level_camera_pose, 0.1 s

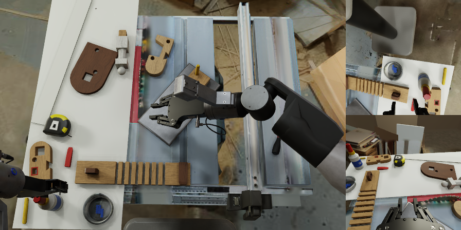R -43 791 281, -89 46 8, 10 3 99, 23. L -261 745 79, 21 98 0, -97 20 -13, 39. Camera 909, 0 95 33, 100 0 0
R489698320411546508510503599023 L435686270521598500403520487039

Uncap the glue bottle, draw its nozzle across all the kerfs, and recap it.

R484697315410544505507503600024 L430687268513599499402513488040
